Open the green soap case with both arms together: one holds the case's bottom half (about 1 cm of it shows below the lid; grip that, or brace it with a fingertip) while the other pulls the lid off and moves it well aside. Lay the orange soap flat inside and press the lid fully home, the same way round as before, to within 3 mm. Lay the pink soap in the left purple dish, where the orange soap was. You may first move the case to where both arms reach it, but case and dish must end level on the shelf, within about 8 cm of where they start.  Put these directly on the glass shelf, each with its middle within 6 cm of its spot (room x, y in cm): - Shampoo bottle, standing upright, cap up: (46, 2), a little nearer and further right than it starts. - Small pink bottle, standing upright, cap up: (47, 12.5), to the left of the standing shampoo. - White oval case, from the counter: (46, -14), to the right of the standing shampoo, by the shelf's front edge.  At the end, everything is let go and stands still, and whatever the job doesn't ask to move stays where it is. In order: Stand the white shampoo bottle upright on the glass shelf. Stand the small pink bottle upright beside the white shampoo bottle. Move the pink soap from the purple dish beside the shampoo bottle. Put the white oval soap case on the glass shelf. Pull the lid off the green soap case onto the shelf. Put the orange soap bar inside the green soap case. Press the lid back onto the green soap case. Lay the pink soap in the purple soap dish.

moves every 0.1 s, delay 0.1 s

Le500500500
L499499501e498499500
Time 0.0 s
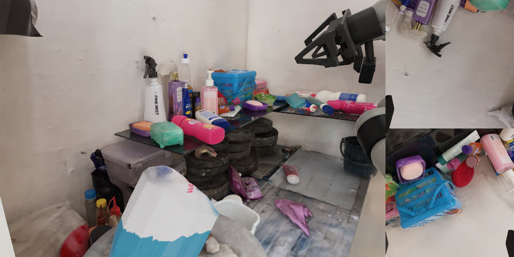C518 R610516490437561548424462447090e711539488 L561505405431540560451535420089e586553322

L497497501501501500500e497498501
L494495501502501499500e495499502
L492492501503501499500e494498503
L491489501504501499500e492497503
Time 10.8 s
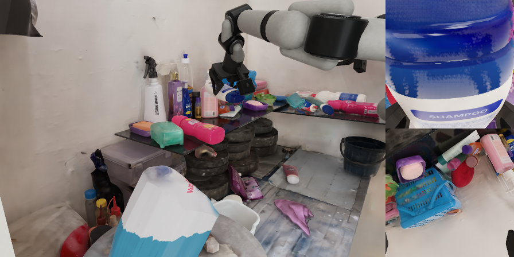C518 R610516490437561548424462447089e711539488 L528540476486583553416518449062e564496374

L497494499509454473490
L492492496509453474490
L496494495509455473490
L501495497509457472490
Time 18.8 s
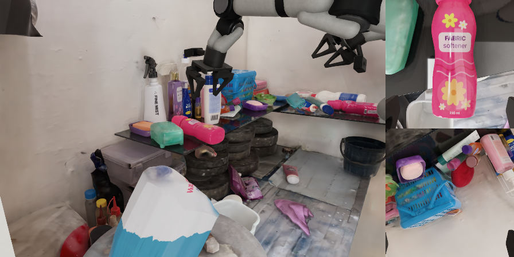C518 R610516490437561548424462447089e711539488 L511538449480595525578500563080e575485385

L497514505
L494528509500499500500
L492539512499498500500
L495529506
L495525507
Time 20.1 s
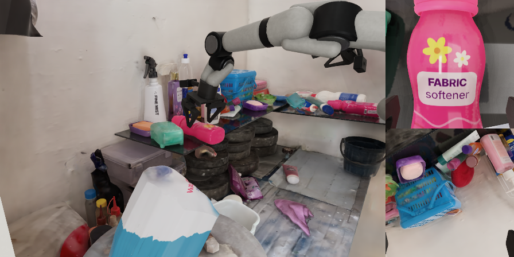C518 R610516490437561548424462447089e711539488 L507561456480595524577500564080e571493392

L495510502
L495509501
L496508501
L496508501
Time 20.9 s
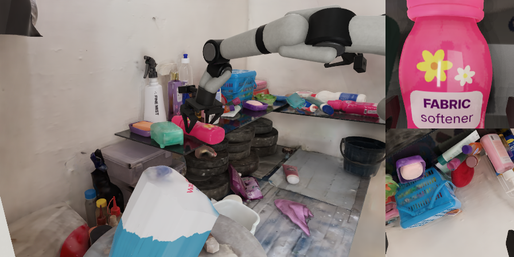C518 R610516490437561548424462447089e711539488 L506566457480595524577500564080e570496393

L497501500
L497501500
L497501500
L497501499
L498501499
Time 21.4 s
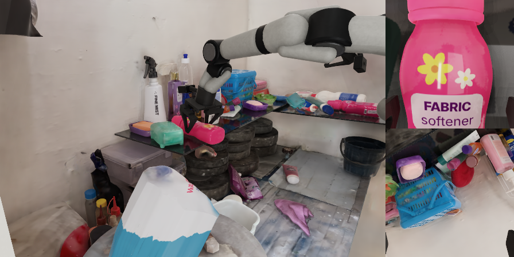C518 R610516490437561548424462447089e711539488 L505566457480595524577500564080e570496393

hold
hold
hold
L500500500500499500460
L500500500500499500460
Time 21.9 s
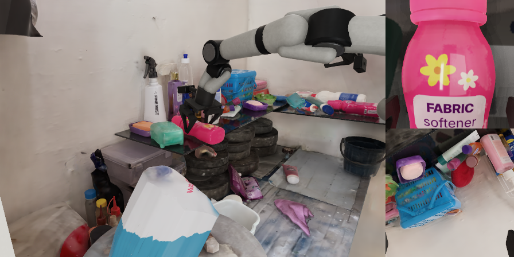C518 R610516490437561548424462447089e711539488 L505566457479595524577500564066e570496393

L500500500500499500475
L501500501500500500484
L501500501500500500485
L501500501500500500485
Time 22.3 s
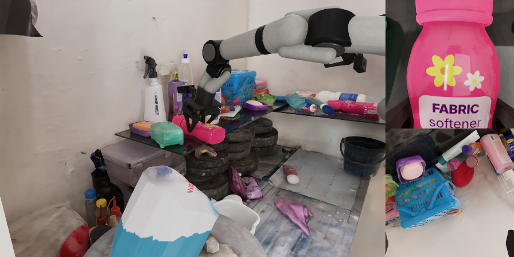C518 R610516490437561548424462447089e711539488 L505566457479595524576501565056e570494392

L504479498503501501490
L507458495505502503490
L503454498511504507490
L495463499515504510490
L496479500516505509490
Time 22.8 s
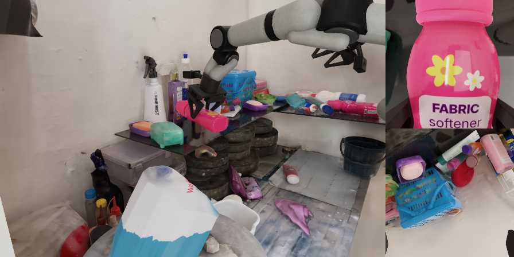C518 R610516490437561548424462447089e711539488 L507553459474589538580498559056e572489384

L497486501516506508490
L495484503516506510490
L494483502516506511490
L495485503516506510490
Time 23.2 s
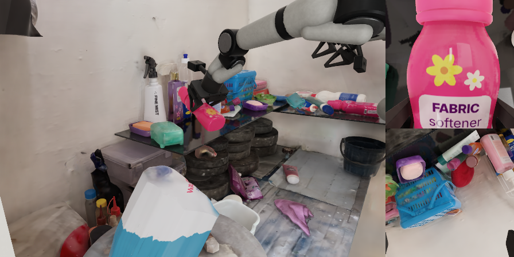C518 R610516490437561548424462447089e711539488 L507549462469574560586495551056e573487372

L495486502516506509490
L495487503516506509490
L496490503515506509490
L496492505515505510490
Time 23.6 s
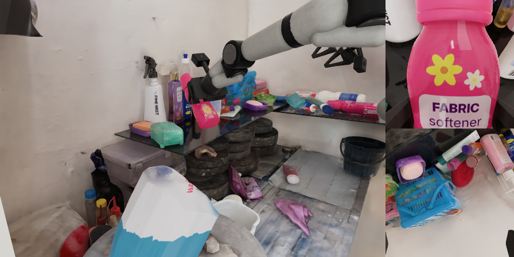C518 R610516490437561548424462447089e711539488 L506544465467554578591495542056e573489364

L497492506516505510490e492514486
L497493507517505509490e490516489
L495494507517504508490
L495493510517503509490
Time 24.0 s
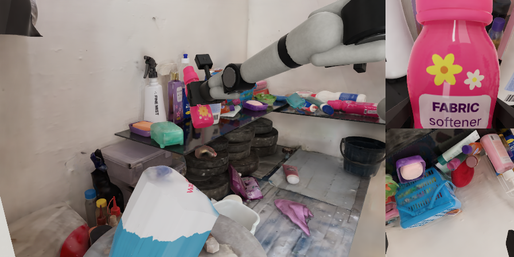C518 R610516490437561548424462447089e711539488 L504542469467530589593498536056e569495361

L496494512517503509490
L496497514518502508490
L495498515518501508490
L495500517518500508490
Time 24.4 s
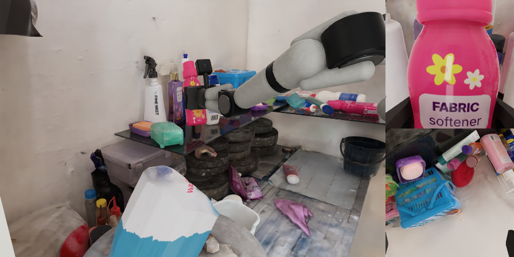C518 R610516490437561548424462447089e711539488 L502540473467502594594499533056e563504365

L494501517518498508490
L495503518518498507490
L497504518517499507490
L499502512511500504490
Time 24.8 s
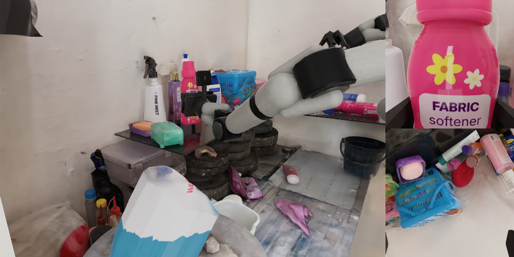C518 R610516490437561548424462447089e711539488 L499541480465475590593500536056e558516373

L500505507505500502490
L500502503503500502490
L498502501502500503490
L499503501502500502490
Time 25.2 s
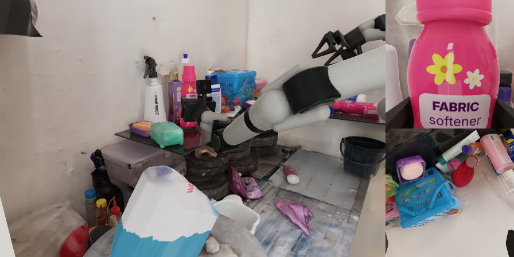C518 R610516490437561548424462447089e711539488 L499545481465471589593500537056e557522378

L501500503
L502500503
L501502501
L501504500
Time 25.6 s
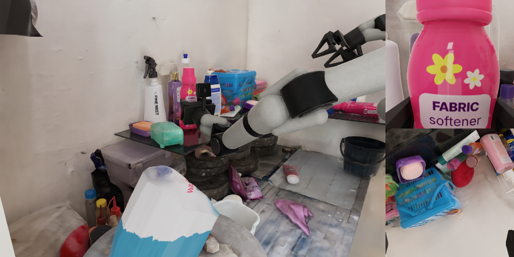C518 R610516490437561548424462447089e711539488 L499546482465469588593500537056e557524379

L501504500
L501503500
L501503500
L501504501
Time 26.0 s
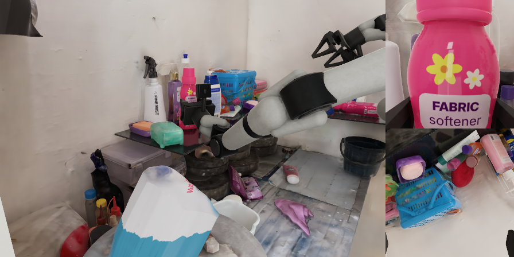C518 R610516490437561548424462447089e711539488 L499546482465468588593500537056e556525379

L501503501
L501503500
L501503500
L501503500
L500502500
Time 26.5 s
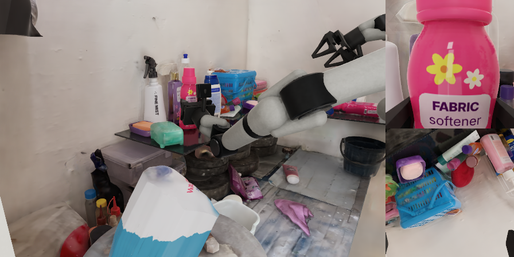C518 R610516490437561548424462447089e711539488 L499546482466468588593500536056e556525379

hold
L500501500500500500531
L500501500500500500531
L500500500500500500523
